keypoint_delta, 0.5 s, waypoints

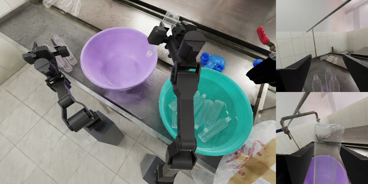R 115 359 439, -21 -1 98, 90 39 20, 49. L -459 500 490, -36 -23 90, 91 12 40, 69. Camera 840, 1 91 41, 100 -1 0

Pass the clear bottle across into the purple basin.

R500500500504502501495498499 L556437431508479497504466489
